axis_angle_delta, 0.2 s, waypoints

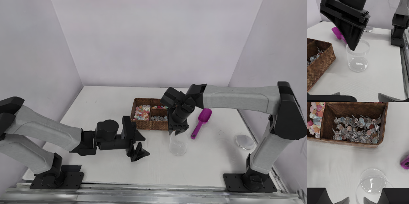R 164 -88 125, 34 16 -93, 8 -99 -14, 26. L 112 38 98, 28 -90 -33, -96 -29 -1, 73. Camera -250 2 678, 75 0 -66, 1 -100 1

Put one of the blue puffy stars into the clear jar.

right position: 4.9 0.3 2.0; rotation: -0.26 -0.93 -0.25 6.7; gripper: 3.6
left position: 0.0 0.0 0.0; rotation: -0.71 -0.66 0.23 0.1; gripper: 7.3
